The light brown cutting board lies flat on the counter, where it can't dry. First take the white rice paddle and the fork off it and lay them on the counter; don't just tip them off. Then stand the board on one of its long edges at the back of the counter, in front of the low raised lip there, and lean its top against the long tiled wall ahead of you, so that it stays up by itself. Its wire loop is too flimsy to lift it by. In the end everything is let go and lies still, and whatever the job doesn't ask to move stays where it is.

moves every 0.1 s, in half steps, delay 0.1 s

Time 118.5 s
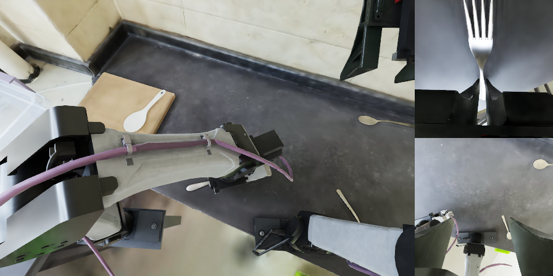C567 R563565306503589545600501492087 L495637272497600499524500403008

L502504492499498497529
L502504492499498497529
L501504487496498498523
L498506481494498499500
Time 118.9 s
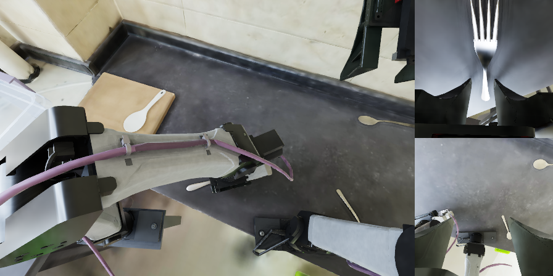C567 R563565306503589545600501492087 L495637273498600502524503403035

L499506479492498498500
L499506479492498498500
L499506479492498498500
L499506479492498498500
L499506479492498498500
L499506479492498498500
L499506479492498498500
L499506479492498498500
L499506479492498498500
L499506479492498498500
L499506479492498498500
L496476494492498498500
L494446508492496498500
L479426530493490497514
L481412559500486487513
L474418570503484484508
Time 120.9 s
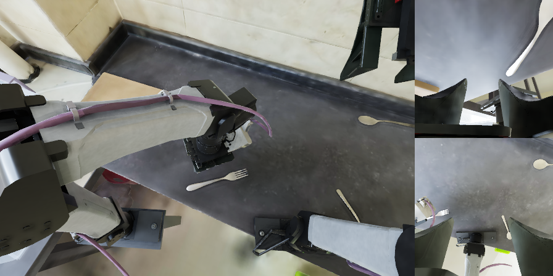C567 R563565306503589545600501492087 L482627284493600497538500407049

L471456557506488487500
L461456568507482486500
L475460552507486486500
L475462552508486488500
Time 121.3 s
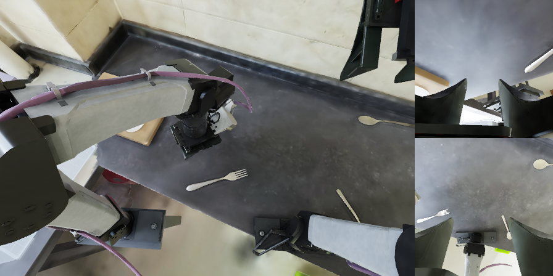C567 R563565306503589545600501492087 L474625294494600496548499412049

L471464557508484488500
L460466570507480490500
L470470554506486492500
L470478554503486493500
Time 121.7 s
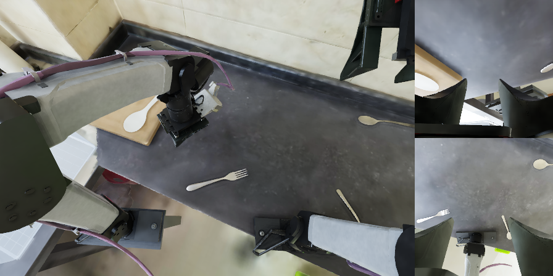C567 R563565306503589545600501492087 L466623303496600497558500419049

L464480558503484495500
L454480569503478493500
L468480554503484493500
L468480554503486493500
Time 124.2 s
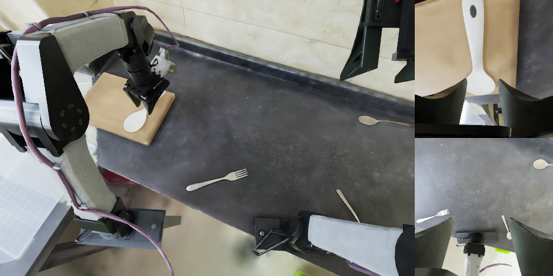C567 R563565306503589545600501492087 L440628331498600495582499443049

L507484512504500495500
L506488507
L504492502
hold
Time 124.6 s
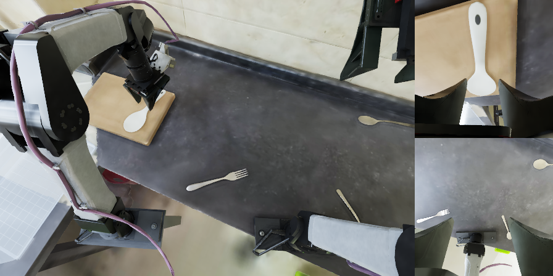C567 R563565306503589545600501492087 L441626333500600498582499443049

hold
hold
hold
hold
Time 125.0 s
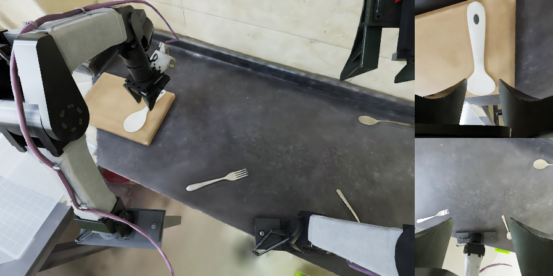C567 R563565306503589545600501492087 L441626333500600498582499443049

hold
L497506501
L497512501
L498512499
L496518498
L496524498502500501500
L497526496
L495530487
L496530485495500502500
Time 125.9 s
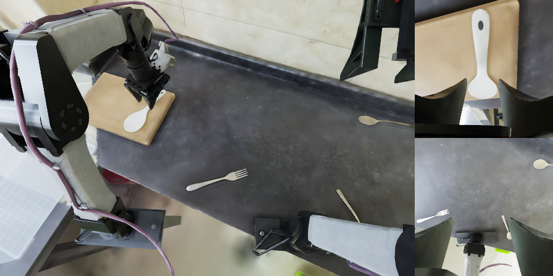C567 R563565306503589545600501492087 L441627335500600501582500443049

L496528485495500502500
L496532485495500502500
L496536485493500501500
L496534485492500503500
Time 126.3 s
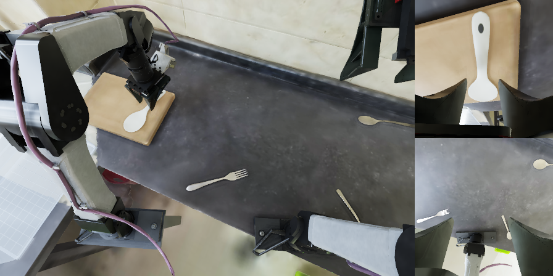C567 R563565306503589545600501492087 L441629335500600501582500443049

L496536485492500503500
L496538485495500502500
L497536483495500502500
L496536480492500503500
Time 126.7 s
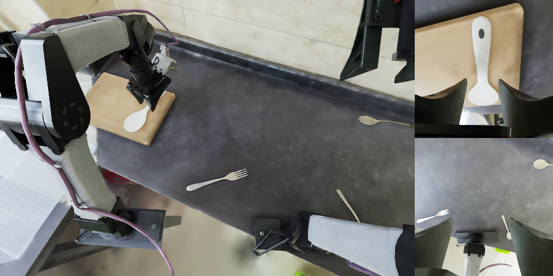C567 R563565306503589545600501492087 L441631335500600501582500443049

L495536482492500503500
L497534483492500503500
L496536480492500503500
L495538482495500502500
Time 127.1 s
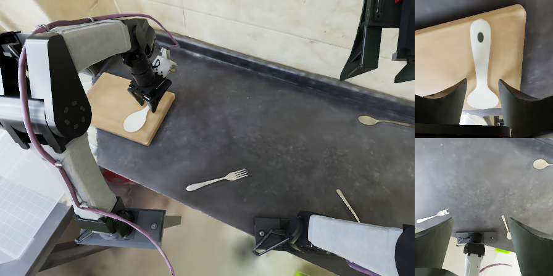C567 R563565306503589545600501492087 L441633335500600501582500443049

L495536482495500502500
L500500500500500500500
hold
hold
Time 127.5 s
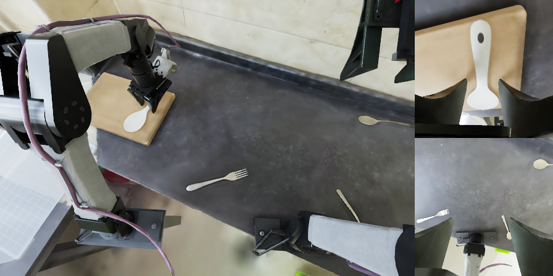C567 R563565306503589545600501492087 L441633335500600501582500443049

hold
L500504500500500500460
L500506500500500500460
L500506500500500500467
L500506500500500500482
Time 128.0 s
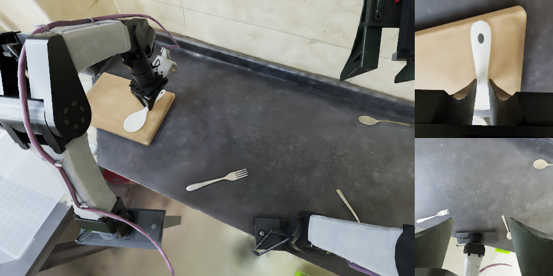C567 R563565306503589545600501492087 L441633335500600502582500443018

L500506500500500500482
L500506500500500500482
L500506500
L500506500
L500506500
L499506497
L499506497
L499506497
L503484495
L504460491498502499490
L522448473500510500490
L540436461504518500490
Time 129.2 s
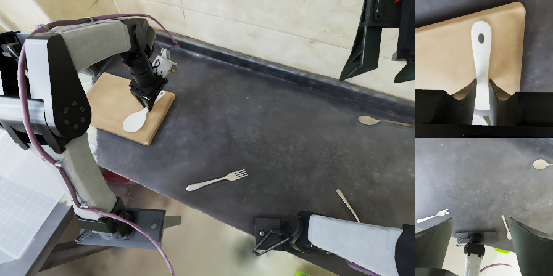C567 R563565306503589545600501492087 L441633334500600499582499443018

L537440469507516499490
L545446451507522499490
L547460438504524500490
L550464426502526501490
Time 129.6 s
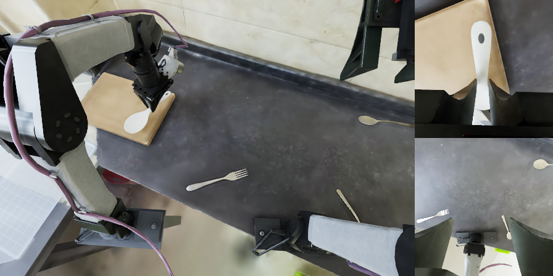C567 R563565306503589545600501492087 L447627329501600500577500436018

L556468427504530500490
L555472426504532500490
L550478426504530500490
L548482427505532498490
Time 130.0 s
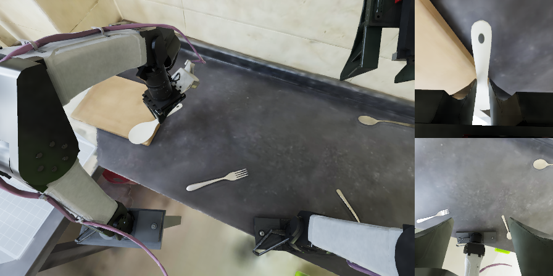C567 R563565306503589545600501492087 L456626317500600499565499424018

L548486426505532498490
L548486427505532498490
L548490426504532497490
L547492425504532497490
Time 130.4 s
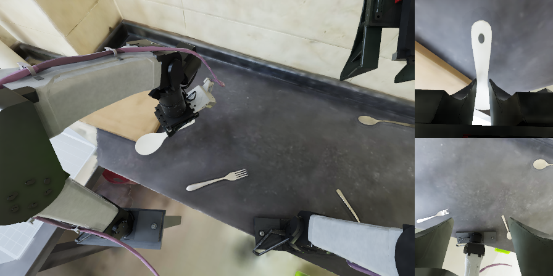C567 R563565306503589545600501492087 L464626306500600499550499414018

L543492427504530497490
L544500430504526497490
L539508436504522497490
L529508447503516499490
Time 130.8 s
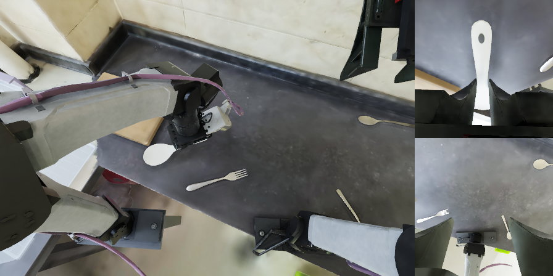C567 R563565306503589545600501492087 L473628296501600500534500406018

L519512456503510499490
L516512466504506497490
L511512468
L506506474503500499490
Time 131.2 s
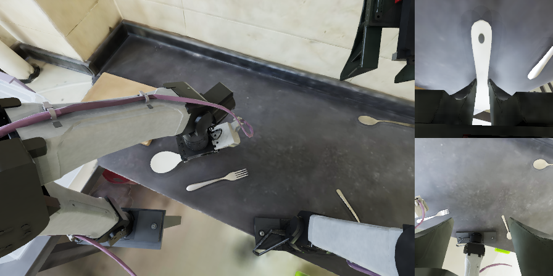C567 R563565306503589545600501492087 L477632290501600500525500403018

L503506479
L500508482
L499510484
L496510485499498502490
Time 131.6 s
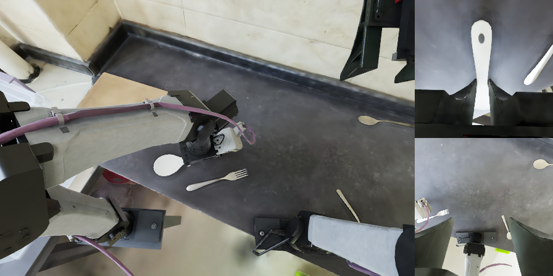C567 R563565306503589545600501492087 L478634288502600501524500403018

L496512485
L495514487
L493512486498498504528
L492506485498498504528
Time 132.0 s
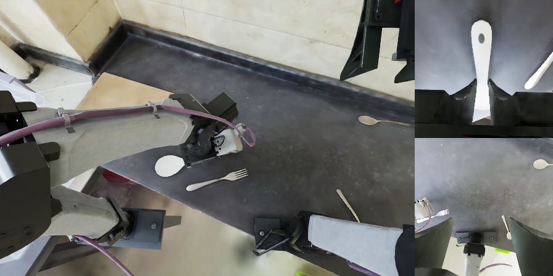C567 R563565306503589545600501492087 L479636288503600501524501403020

L493502486499498502523
L493502486
L495500487
L495500487
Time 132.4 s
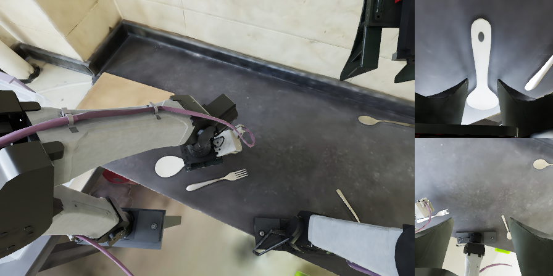C567 R563565306503589545600501492087 L478637288502600501524500403045

L496498489
L496496494
L496496494
L497496496
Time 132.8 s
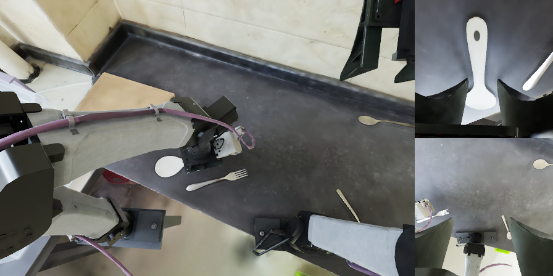C567 R563565306503589545600501492087 L478637287502600501525500403045

hold
hold
hold
hold
hold
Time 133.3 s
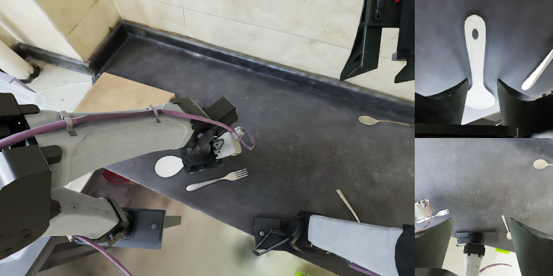C567 R563565306503589545600501492087 L478637286502600501525500403045

hold
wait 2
L498472504500496500500
L497446507500490500500
L495436529503480495540
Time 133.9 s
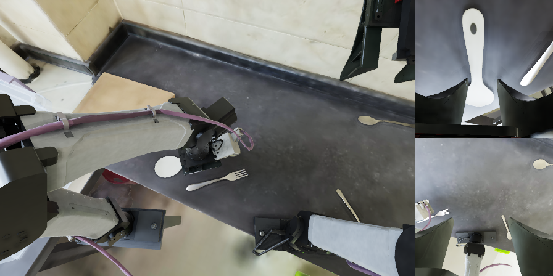C567 R563565306503589545600501492087 L476635284499600498525499403045

L498438550508470488540
L481452564506458487524
L469464565503452488500
L467470566503450488500
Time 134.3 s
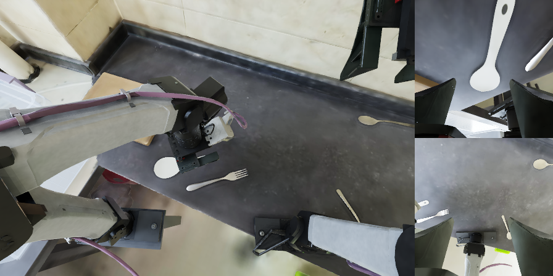C567 R563565306503589545600501492087 L472627290501600500540499409085

L467470566501450487500
L467476562501452487500
L467482562501450487500
L466488557499450488500
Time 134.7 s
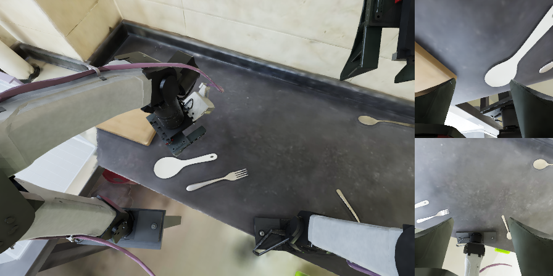C567 R563565306503589545600501492087 L465624298504600501561499421085

L466492557499450488500
L466496557496450489500
L465500554496450489500
L465500556496450489500
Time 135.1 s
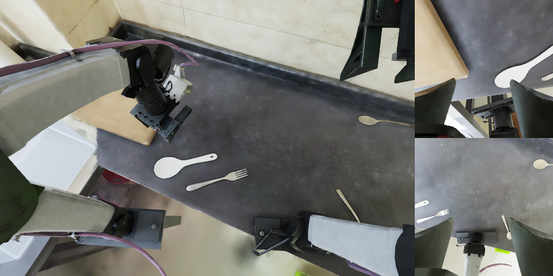C567 R563565306503589545600501492087 L456622307508600504582496443085

L464498558496448489500
L463498560496448489500
L461500559496448489500
L461500559496448489500
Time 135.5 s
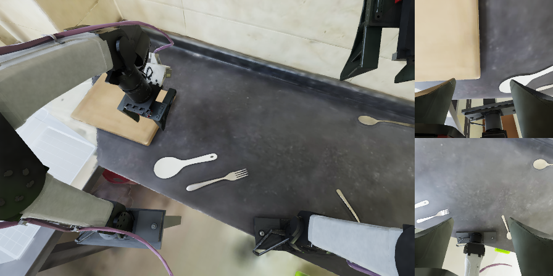C567 R563565306503589545600501492087 L448621315510599505594492467085

L459500558496448489500
L458500560499448488500
L458500560499448488500
L458502560498448490500
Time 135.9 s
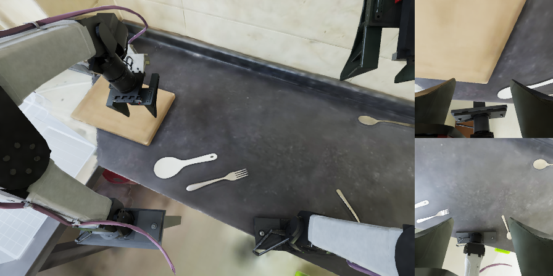C567 R563565306503589545600501492087 L440621322512599508599489493085

L458502560496446489500
L457504559496446489500
L454504560497446488500
L454504560499446488500
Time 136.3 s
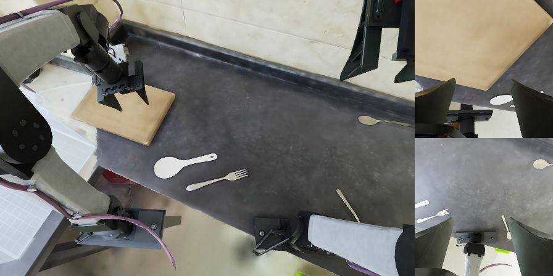C567 R563565306503589545600501492087 L433620330512599510597486520085

L455506558498448490500
L471506544497462492500
L473514538497466492500
L474518536497470492500
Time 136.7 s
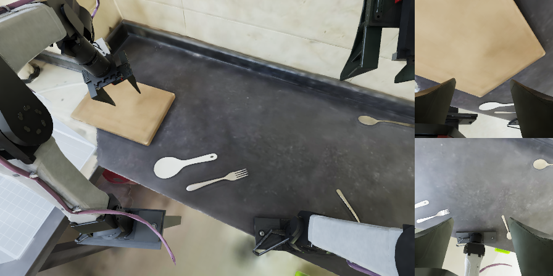C567 R563565306503589545600501492087 L427620336512598513590483540085

L472520536497472492500
L473520534499474493500
L483516527501482494500
L483516527501484494500
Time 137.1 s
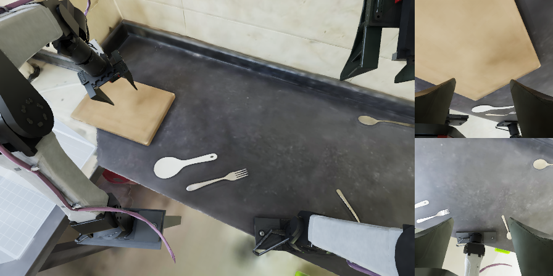C567 R563565306503589545600501492087 L423621339513598513583482553085

L484518530502486496500
L481520531502486496500
L479522530502486496500
L477520529502486496500
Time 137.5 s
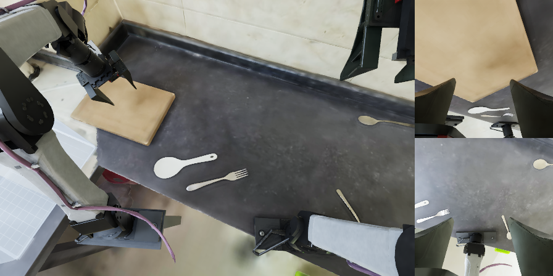C567 R563565306503589545600501492087 L422623340513598513580482558085

L481518526502490496500
L486514524502492496500
L491512524504496497500
L492510523
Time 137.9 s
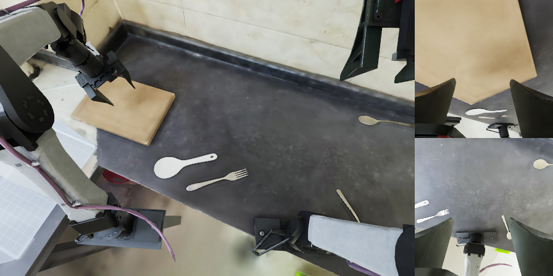C567 R563565306503589545600501492087 L421624341513598513577482561085

L490512522
L491512520
L493510514
L496506509
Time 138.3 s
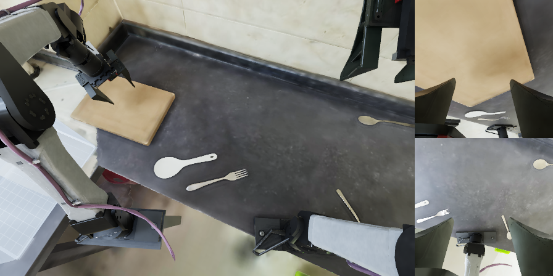C567 R563565306503589545600501492087 L420625343513598514577481561085

L497500505
hold
hold
hold
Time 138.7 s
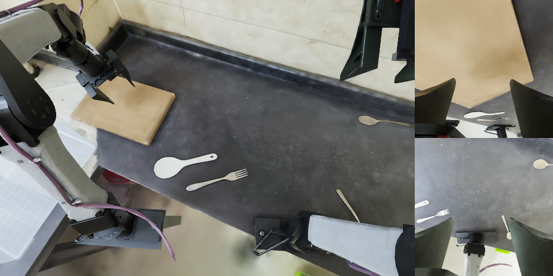C567 R563565306503589545600501492087 L420625344514598515576480561085

hold
L498510504
L497520505501498503500
L498528504
L499534493
L504546478487500499500
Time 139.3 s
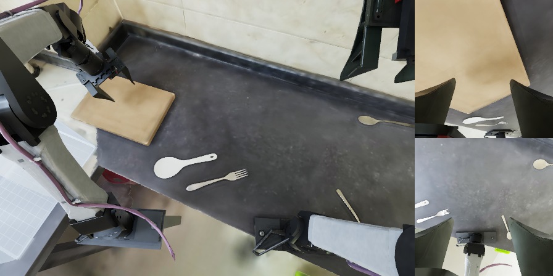C567 R563565306503589545600501492087 L419626347513597519576478561085

L507554466481500498500
L509562458478500496500
L511564454478500496500
L519554460480500495500
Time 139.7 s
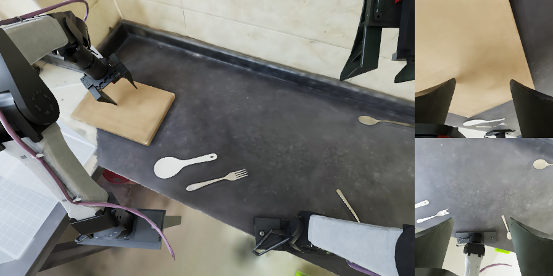C567 R563565306503589545600501492087 L419631346514598515576479562085

L528558460479502492500
L552556469480500486500
L574552475482498483500
L596552483482494483500
L617554491482494483500
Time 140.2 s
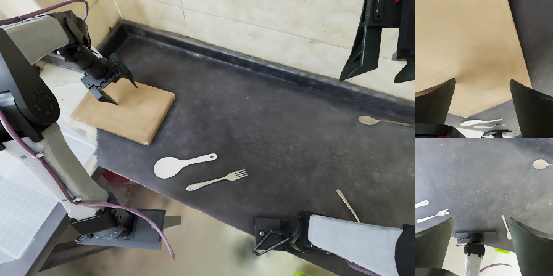C567 R563565306503589545600501492087 L421631347514598516574478564085

L625556493480490486500
L617558491478484490500
L500500500500500500500
L500500500500500500500
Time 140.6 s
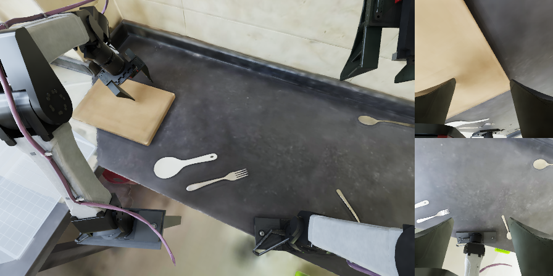C567 R563565306503589545600501492087 L434630352518597518571474565085

L494502495499506502500
L499502493
L503502495499506502500
L503502495499506502500
